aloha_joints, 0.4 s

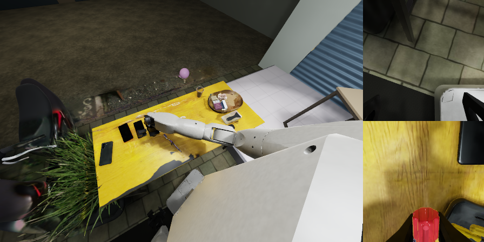R joints -20 -18 35 82 52 -47 79, 563 -86 60, 6 13 -99, 95 -32 2, 25. L joints -1 7 -12 -7 16 -30 6, 190 305 -375, 58 1 -82, 0 -100 -1, 89. Torso joints -71. Base. Head -45 60. Camera 186 0 825, 35 -36 -86, -71 -70 1
[-0.022, 0.124, -0.202, -0.115, 0.274, -0.521, 0.108, 0.99, -0.353, -0.322, 0.610, 1.428, 0.900, -0.827, 1.378, 0.28, -0.071, 0.000, 0.000, 0.000, -0.788, 1.043]

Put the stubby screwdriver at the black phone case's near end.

[-0.022, 0.124, -0.202, -0.115, 0.274, -0.521, 0.108, 0.99, -0.340, -0.300, 0.573, 1.420, 0.944, -0.807, 1.391, 0.16, -0.071, 0.000, 0.000, 0.000, -0.788, 1.040]
